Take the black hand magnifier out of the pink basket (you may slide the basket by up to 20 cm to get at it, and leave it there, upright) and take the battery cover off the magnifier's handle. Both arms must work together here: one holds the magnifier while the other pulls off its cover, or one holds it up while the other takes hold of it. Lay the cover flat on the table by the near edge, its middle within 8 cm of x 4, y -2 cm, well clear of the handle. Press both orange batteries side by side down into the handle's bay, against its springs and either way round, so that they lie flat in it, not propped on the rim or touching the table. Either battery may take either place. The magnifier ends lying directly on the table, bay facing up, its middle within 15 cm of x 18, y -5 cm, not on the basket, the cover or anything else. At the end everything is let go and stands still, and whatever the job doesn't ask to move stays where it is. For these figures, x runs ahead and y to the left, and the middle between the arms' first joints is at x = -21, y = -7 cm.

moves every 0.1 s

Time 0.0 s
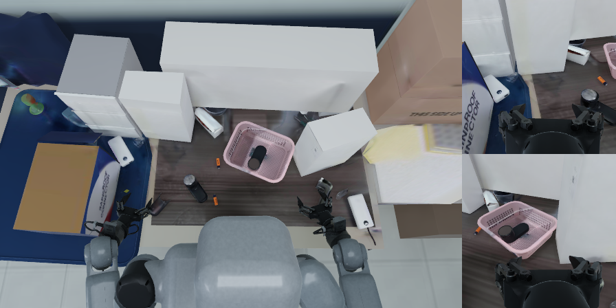C571 R579797312474561575594500533090e598724165 L412796306518561577597501476089e416749164

R499499502e503500502
R495498507501499501500e510499507
R488495514502497502500e521498514
R482494520502495502500e532497523
R476493525503494503500e540496532
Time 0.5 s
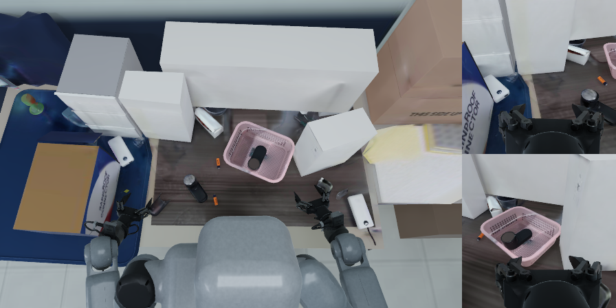C571 R575795316471559575594501535089e604723170 L412796306518561577597501476089e416749164

R470493528503493504500e545494541
R466495527501492504500e548492550
R463497527500491503500e549489559
R460500526499492503500e547487568
R459504523497492502500e543484575
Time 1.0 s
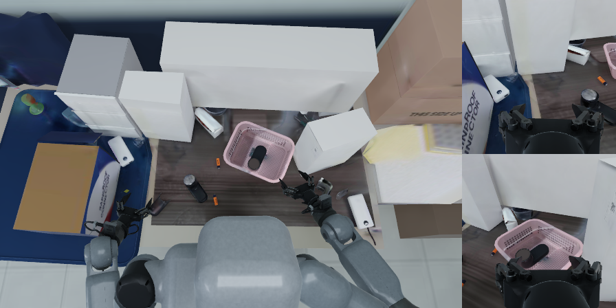C571 R558793331459555573589508544089e628718199 L412796306518561577597501476089e416749164

R459508518496492500500e536481581
R461511515495493499500e528478585
R463516510493493498500e519476587
R469519507493494495500e510475586
R474522504493495493500e501475583
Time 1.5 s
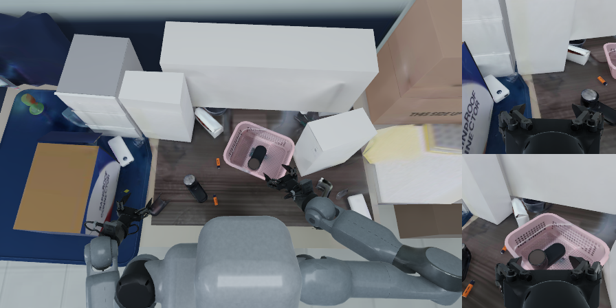C571 R543800337457564564587510548089e637707238 L412796306518561577597501476089e416749164

R477524499492495493500e494476578
R484521499493496491500e488476571
R491517501495497491500e484477562
R492515499496497492500e482481553
R498514498497498492500e483484542
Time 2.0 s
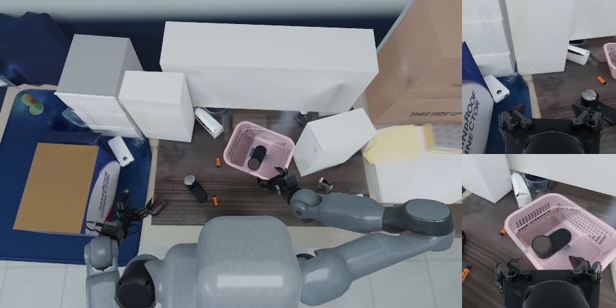C571 R538810337464575556587505550089e632697267 L412796306518561577597501476089e416749164

R498509499498498494500e486489531
R499506499499499496500e491493519
R499502501e496497509
hold
hold
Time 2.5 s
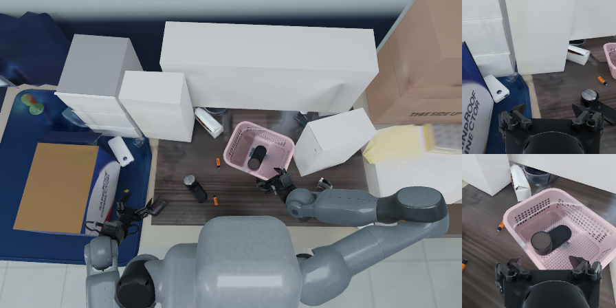C571 R538812337468578554586500551089e627695277 L412796306518561577597501476089e416749164

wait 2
R499502498498505500500
R499505496496511500500
R492510490493522500500
R489516485491531499500
R481519480489530500500
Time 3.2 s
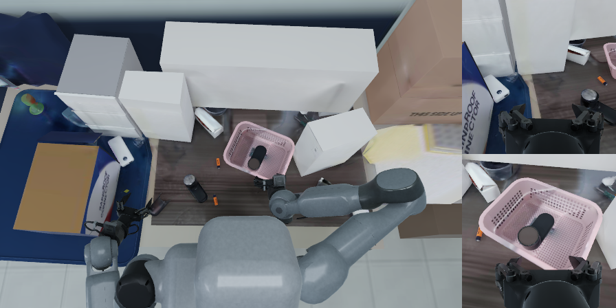C571 R540817334492584554599502511089e617701292 L412796306518561577597501476089e416749164

R480519481489530500500
R484522489492527500500
R484526492493523501500
R492529500494518501500
R494528510497512501500
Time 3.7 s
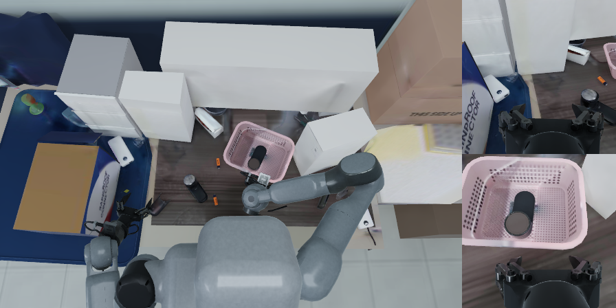C571 R536829329513590541594501467089e601714307 L412796306518561577597501476089e416749164

R498517519499507501500
R498507524
R499501528
R500500528
R500499530
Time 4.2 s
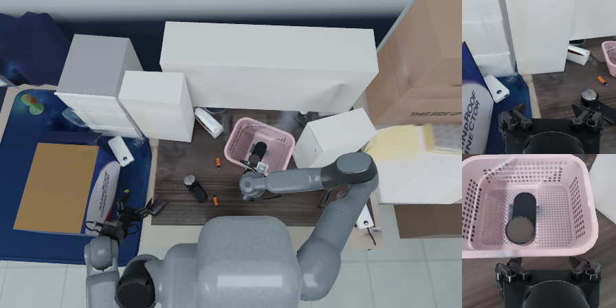C571 R536833341515591539593501463089e599717308 L412796306518561577597501476089e416749164

R499499532
R499498525
R499498517
R499490507501497500500
R499482501502495499500
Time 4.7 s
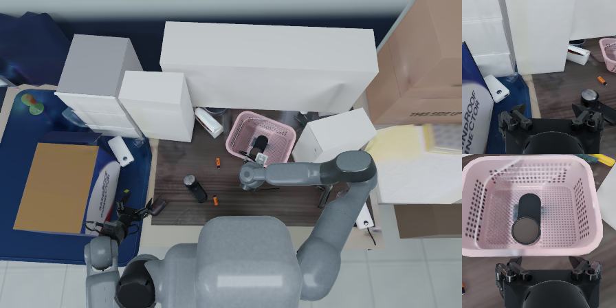C571 R535831348514591540594501465089e599715308 L412796306518561577597501476089e416749164

R499471502505486499500
R497465505507478499500
R496471515510471499500
R494481524513464499500
R500491518510473499500
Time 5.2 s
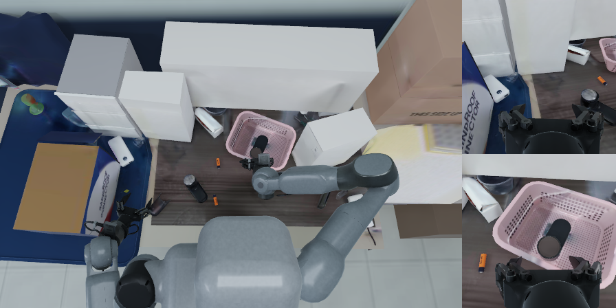C571 R529818356490582556599502515089e607705303 L412796306518561577597501476089e416749164

R505495511506483499500
R503497506503492499500
R505498502
hold
hold
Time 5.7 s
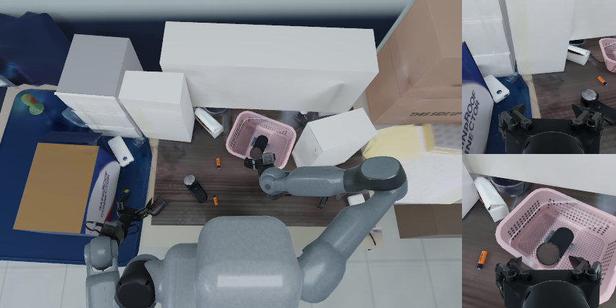C571 R530817358485580558597500525089e610702300 L412796306518561577597501476089e416749164

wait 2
R501504502499501500480
R501509505499502500480
R501519510499503500485
R500526512498505500500
R500528513498505500500
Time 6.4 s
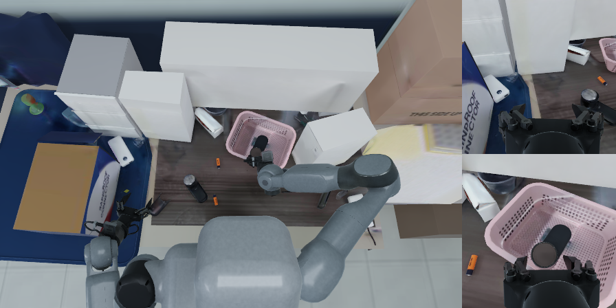C571 R532825362489581557598500519069e607706303 L412796306518561577597501476089e416749164

R497525513498503500500
R497522512
R496520512
R497515508
R497510504
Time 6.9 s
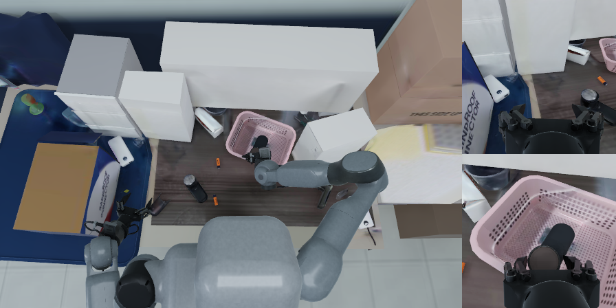C571 R532834368490582556599500517069e602711307 L412796306518561577597501476089e416749164

R497505502500500500460
R497503500500500500460
R498501500500500501460
R498501500500500501460
R499501500500500500460
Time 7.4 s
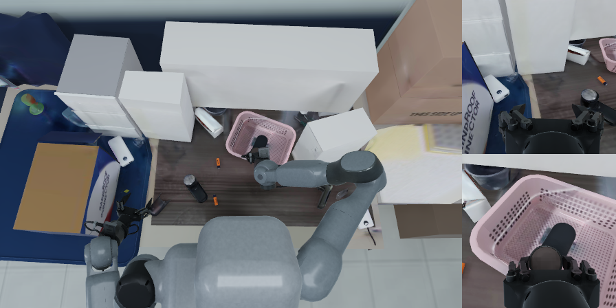C571 R531834368490582556599500517058e602712307 L412796306518561577597501476089e416749164

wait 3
R499491500 L506500503502501500500
R500482501 L513501506505503500500
R499459506 L527503512509505500500
R500441509 L536505517513507500500e499501501
R490436509501500504490 L546505520516509498500e497506505
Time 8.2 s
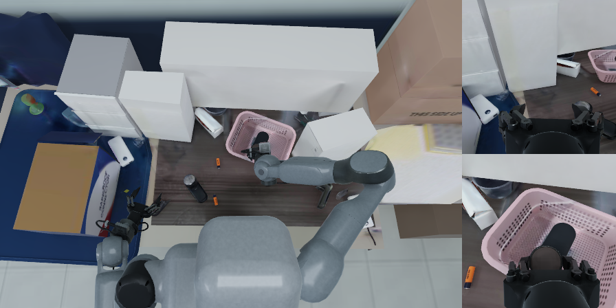C571 R530820368490583555599501517058e605704305 L423796313525547585595508468089e417751165

R482442505500501506490 L550508520516510499500
R461455495499502512490 L550508521516509499500
R443465488498502517490 L548507521515509499500
R436474482496502518490 L546508521515509499500
R436478482496502517490 L546507521516509499500
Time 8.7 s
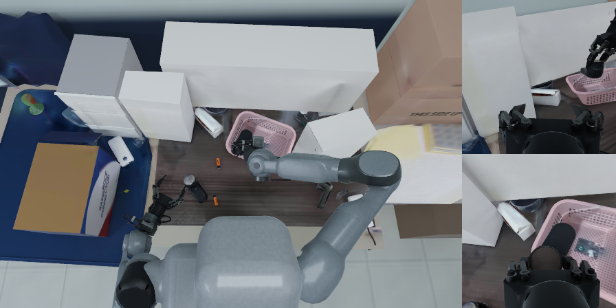C571 R508802363473582551596525511058e605700304 L448798325540520590588521456089e419761173

R437479481496501517490 L548508521516509499500e499528529
R439480481496501517490 L550508523516510499500e498530535
R454485486497501512490 L547508521515510500500
R468490489498500508490 L541508520514508500500
R484494495500500504490 L530507514510506499500
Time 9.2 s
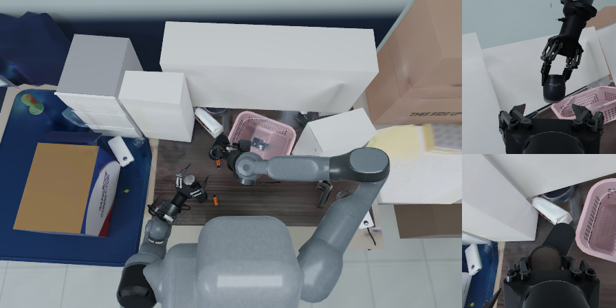C571 R486796356457577547589546506058e601704308 L470800336554495584580534451089e420775188

R494497498 L520506510506504499500e496511521
R498498499e502507498 L509504505e492504511
R499498499e503506498 L504503501
R499498499
R500498501
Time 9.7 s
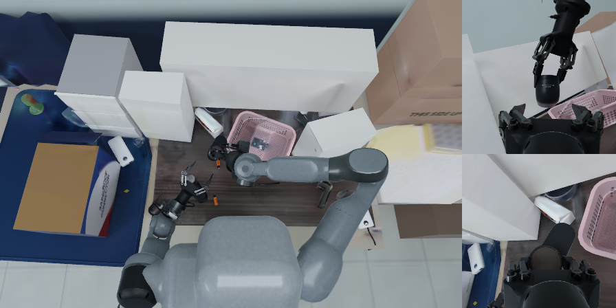C571 R485795355456577547588546507058e601706308 L474801338556491582579536450089e419777193

hold
hold
hold
hold
hold
L504499506500500500484
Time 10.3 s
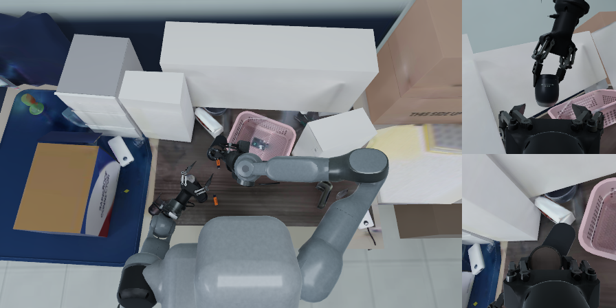C571 R485795355456577547588546506058e601706308 L474801339556491582579536450087e419778194

L508498512500500501484
L515496522501499501489
L520495530502499501500
L521495530e502513530
L518496527e496510529
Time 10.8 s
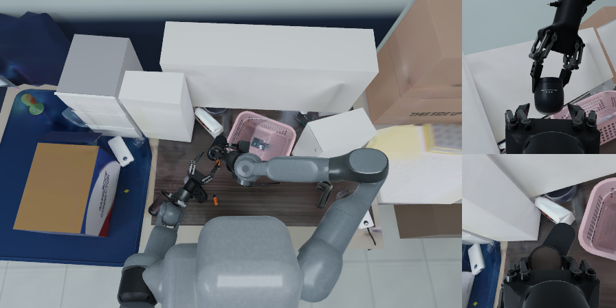C571 R485795355456577547588546507058e601706308 L481799350555491583579538452074e422783203

L513499517
L508499511
L504500505500499500460
L502499502500499500460e491499505
L501500500499500499460e489498504
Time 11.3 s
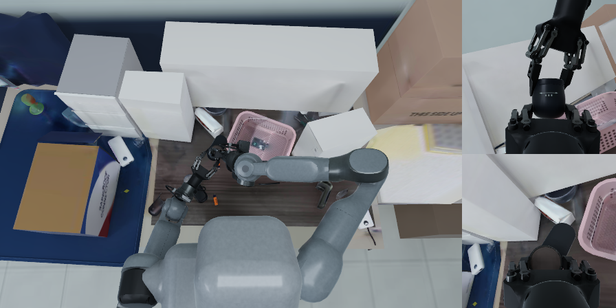C571 R485795356457577547589546507058e601706308 L484799355555491583579539452058e421785209

L500500500500500500460
L500500501500500500460
L500500501500500500460
R500500499499500500522
R500500499499500500522
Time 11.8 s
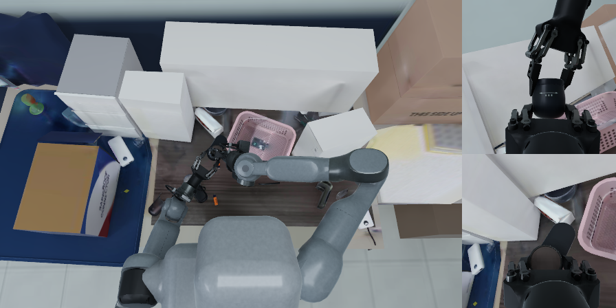C571 R485795355457577547588546506066e601705307 L485799355555491583579539452058e419785210

R503493496500500500519
R507486493500500500506
R513477488501498500500 L497501500493501495490e489497503
R517471485502497500500e525493478 L495504500486502490490e485496503
R513482492505488499500e527497476 L492506499475505482490
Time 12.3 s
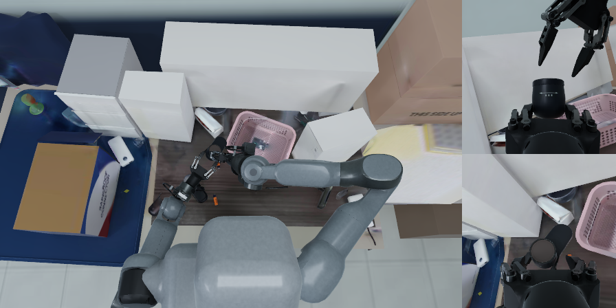C571 R488786349453576545588546514078e608703302 L483802355556498583581519445058e416784211

R507495501508478499500 L487508500464506474490
R506512509510473498500 L481506502460504473490
R504521515511471498500 L481506502458502472490
R502528516511468497500 L481506502457498473490
R501530517512466497500 L480508503457495475490
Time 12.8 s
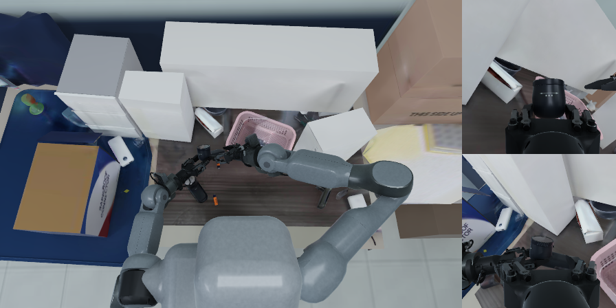C571 R485791353432568527563536569078e613703298 L475808354566527570566435463058e413784216

R500530517513466497500 L482507503456491477490
R499530516513466496500 L480510503454489479490e431472536
R497529516512466496500e467497529 L481519497446487478490e435470539
R496527517512467497500 L481524493436484476490e452476542
R496527517513466497500 L479525491431480476490e464480543
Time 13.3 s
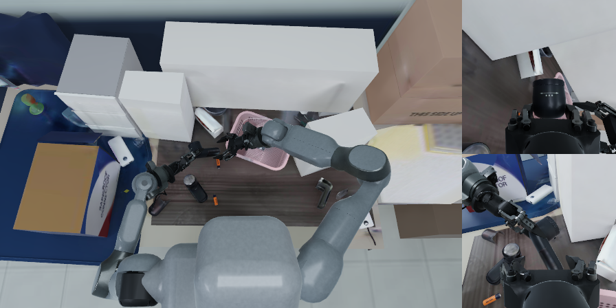C571 R482803359426567496507514599078e600704308 L467810358564544563542411520058e400779227

R494528516513465497500 L479525487427478475490e477486544
R490531513510473497500 L481524483424474476490e495496544
R486531509508481497500 L482522480423471477490e510504546
R480534500504489498500 L486516482431469481490e520508544
R476536497501496499500 L489510490443470487490e522507541
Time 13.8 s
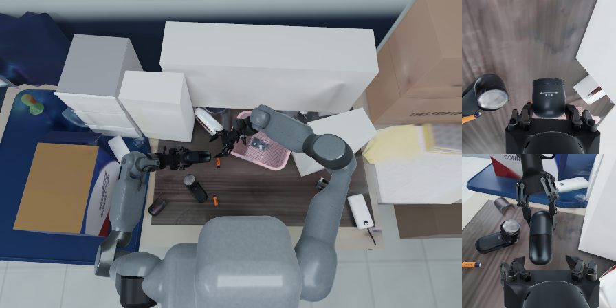C571 R476817362433571479470500595078e580711318 L457820355561574528489473596058e400779244

R476536494 L492517499465480494490
R478533494 L493526504483489498490
R484525496 L496533499492495500490
R488518497 L500531498497498500490e516508499
R494510499 L501521498e515508498
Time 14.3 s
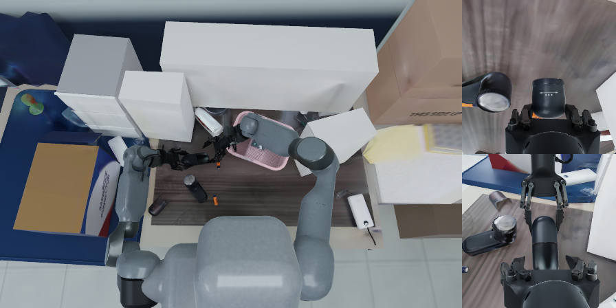C571 R468830360433571478469500595078e571720320 L455833356560578518473498596058e406781251

R497504500 L501511498
L498504500
L498503500
L498502500
L498502500
L498503500
L498503500
L499502499
L499502499
L499502499
L499502499
L499502499
L499502499
L499502499
R499503499500500500493 L499501500
R498506499500500500493 L500500500
